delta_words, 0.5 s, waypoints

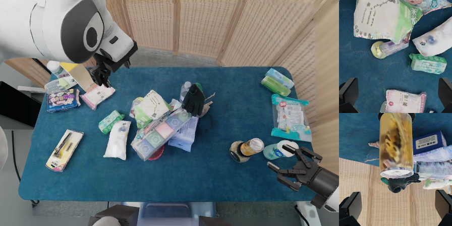R 366 601 78, -58 50 65, -74 0 -67, 78. L -172 480 321, 0 100 0, -59 -1 -81, 85. Camera 848, -1 93 36, 100 1 0

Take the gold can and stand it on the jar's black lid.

R left 1 down 2 tipaway 0 open 1 L tipaway 0
